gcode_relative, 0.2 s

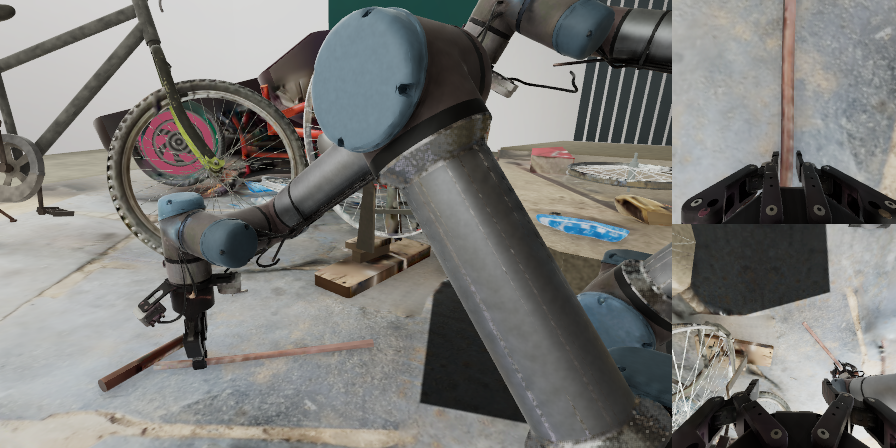R 379 -98 412, 47 2 -88, -3 100 1, 88. L 680 228 16, 0 0 -100, -69 73 0, 26. Camera 94 660 501, 51 -81 -30, -84 -54 0

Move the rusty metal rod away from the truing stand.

T2 G91 G1 X0.0 Y-0.2 Z0.3 A0.0 B0.0 C0.0 S26.3
